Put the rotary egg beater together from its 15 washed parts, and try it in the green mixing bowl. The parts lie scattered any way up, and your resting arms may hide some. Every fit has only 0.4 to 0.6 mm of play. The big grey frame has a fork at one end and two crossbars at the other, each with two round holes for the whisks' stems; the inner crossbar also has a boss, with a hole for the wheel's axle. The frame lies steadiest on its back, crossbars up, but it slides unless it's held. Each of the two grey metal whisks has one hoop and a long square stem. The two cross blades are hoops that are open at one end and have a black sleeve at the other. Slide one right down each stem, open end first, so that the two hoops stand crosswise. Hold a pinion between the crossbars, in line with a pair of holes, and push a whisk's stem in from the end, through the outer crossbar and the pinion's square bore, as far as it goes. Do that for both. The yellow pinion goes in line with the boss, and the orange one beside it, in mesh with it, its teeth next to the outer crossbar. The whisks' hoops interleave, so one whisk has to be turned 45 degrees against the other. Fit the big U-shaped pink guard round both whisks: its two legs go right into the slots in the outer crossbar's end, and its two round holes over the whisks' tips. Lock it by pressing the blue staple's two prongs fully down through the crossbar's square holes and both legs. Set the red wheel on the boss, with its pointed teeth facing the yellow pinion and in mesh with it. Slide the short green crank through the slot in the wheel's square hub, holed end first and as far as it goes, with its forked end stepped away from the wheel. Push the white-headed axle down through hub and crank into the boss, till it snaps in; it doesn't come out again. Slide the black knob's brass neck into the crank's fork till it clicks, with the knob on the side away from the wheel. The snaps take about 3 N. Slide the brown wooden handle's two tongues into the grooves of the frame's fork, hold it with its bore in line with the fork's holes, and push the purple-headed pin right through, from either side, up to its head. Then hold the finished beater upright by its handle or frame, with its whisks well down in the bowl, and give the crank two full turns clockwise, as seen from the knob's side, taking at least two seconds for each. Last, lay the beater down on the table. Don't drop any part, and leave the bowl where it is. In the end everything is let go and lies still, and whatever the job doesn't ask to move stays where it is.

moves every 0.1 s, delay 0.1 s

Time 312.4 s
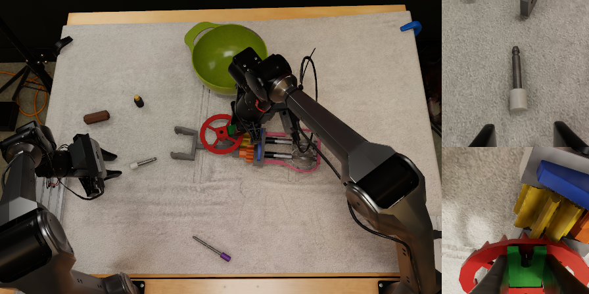C569 R492727348467594493520500402022 L423732329560577522533501406035

L498497502
L498497502
L499497502
L498497502
L499497502
L500497502
L500498501
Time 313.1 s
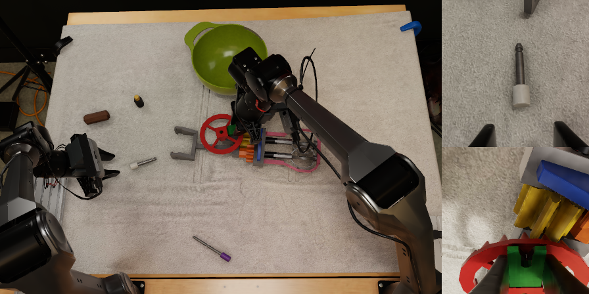C569 R492727348467594493520500402022 L422731329560577523534501406035

hold
hold
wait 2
L507509502500501499494
L512515505500501499494
L515519505
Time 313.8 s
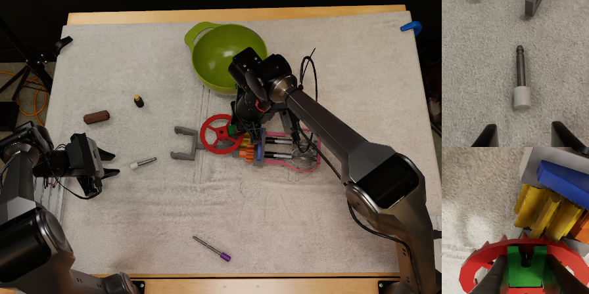C569 R492727348467594493520500402022 L423731330560576523534501406031

L513516503
L511514502
L510512502
L510512502
L510511501
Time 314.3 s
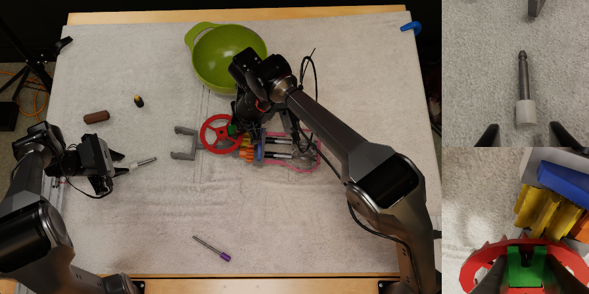C569 R492727348467594493520500402022 L427737332561576523534501406030

L509511501
L509510501
L509510501
L508509500
L506506499
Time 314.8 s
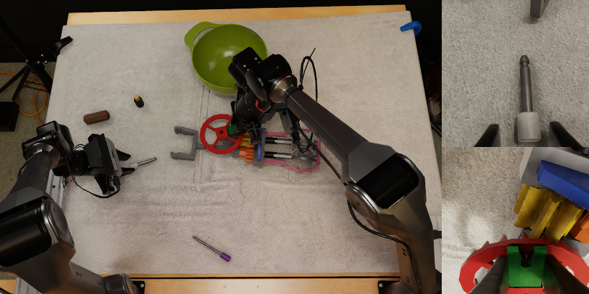C569 R492727348467594493520500402022 L429740333561576523534501406030

L504504498
L503503498
L503503498
L504503498
L503503498
L502502499
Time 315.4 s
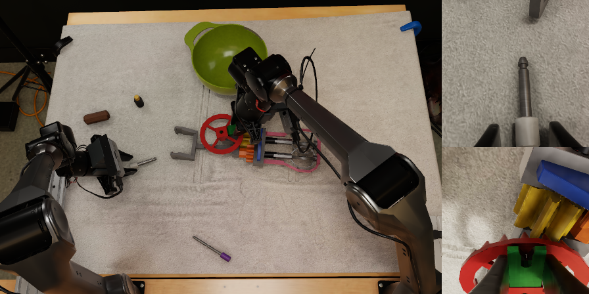C569 R492727348467594493520500402022 L430741333561576523534501406030

hold
hold
hold
L500500500500500500470
L500500500500500500470
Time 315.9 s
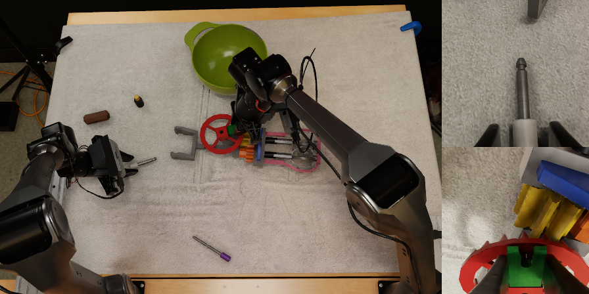C569 R492727348467594493520500402022 L430741332561576522534501406023

L500500500500500500485
L500500500500500500487
L500500500500500500487
L500500500500500500487
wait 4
L500493499
L500486499
L501473500499499499490
L501461502498498499490
